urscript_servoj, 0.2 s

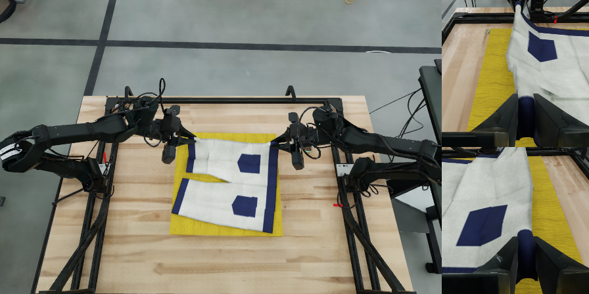R joints -33 57 24 4 -27 -13, 97 -161 172, 3 90 -43, 100 -4 -1, 12. L joints 28 71 39 0 26 14, 102 110 203, -3 -89 -46, -100 2 1, 12. Camera -306 15 1041, 41 0 -91, 0 -100 0
servoj([-0.5672, 0.9969, 0.4213, 0.0733, -0.4768, -0.2282]) # right
rq_move(217) # right
servoj([0.4926, 1.2352, 0.6814, 0.0054, 0.4479, 0.2473]) # left
rq_move(218) # left

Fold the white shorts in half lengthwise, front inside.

servoj([-0.5428, 0.9649, 0.4465, 0.0201, -0.4563, -0.2070]) # right
rq_move(255) # right
servoj([0.4819, 1.2079, 0.6514, 0.0097, 0.4364, 0.2434]) # left
rq_move(255) # left
